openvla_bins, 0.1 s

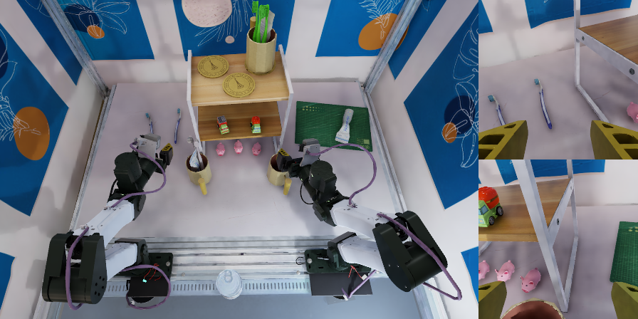R 178 -29 937, -31 -71 64, 95 -16 28, 76. L -258 -48 930, 26 -70 66, 96 28 -8, 44. Camera 960, -1 -50 -87

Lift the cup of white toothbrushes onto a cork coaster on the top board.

134 126 130 125 130 130 208 133 129 124 130 129 127 123
